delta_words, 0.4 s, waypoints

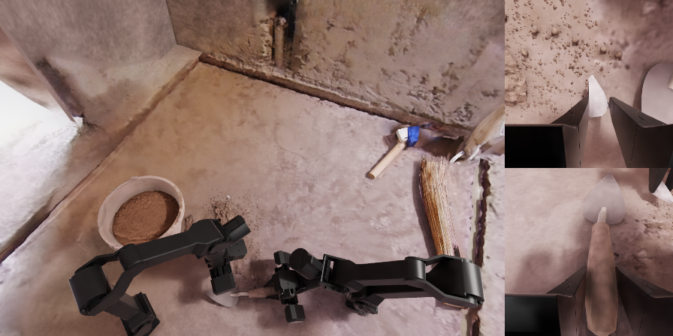R 29 919 189, -77 62 -12, -15 0 99, 23. L -116 905 261, 2 100 0, 30 -1 -96, 16. Camera 943, -2 83 56, 100 2 0

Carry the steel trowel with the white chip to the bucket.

R up 4 away 1 tipright 1 close 23 L left 3 up 22 near 50 tipaway 0 close 16
